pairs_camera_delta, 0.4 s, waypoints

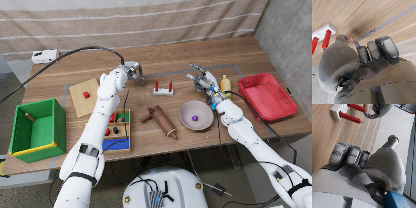R 155 -149 912, -97 -25 8, -22 58 -79, 95, tips -63 -111 233, -62 -224 231, -20 -142 134, 1 -143 131, 21 -149 124. L -77 -129 1000, 17 50 85, -24 -82 53, 33, tips -66 145 219, -67 190 220, -32 149 122, -11 150 120, 9 156 113. Camera 850, 0 -54 -84

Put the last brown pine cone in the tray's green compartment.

R: ring ring_x=+0 ring_y=+0 ring_z=+0 | L: position x=-53 y=+114 z=-79 rotation rx=-0.2 ry=+7.2 rz=+14.1 grip=-33 thumb thumb_x=+0 thumb_y=-1 thumb_z=+0 index index_x=+0 index_y=-1 index_z=+0 little little_x=+0 little_y=+0 little_z=+0
